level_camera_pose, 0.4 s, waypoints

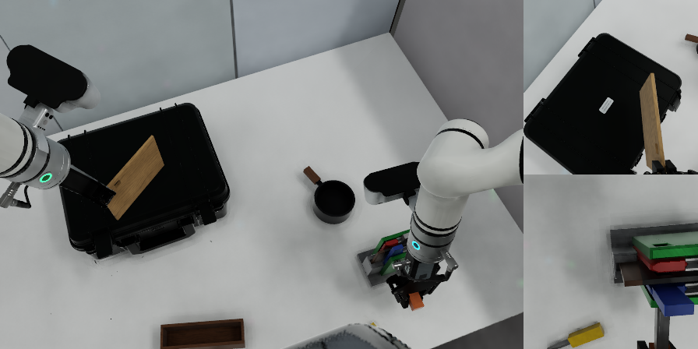R 244 769 194, 8 96 -27, 97 -1 26, 17. L -219 586 293, 15 96 23, 85 0 -53, 5. Camera 841, 0 88 48, 100 0 0
R561692298508596473597499526017 L445646323515596523585500447005

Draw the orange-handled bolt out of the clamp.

R561692299508596474596500529014 L445646323515596523585500447000
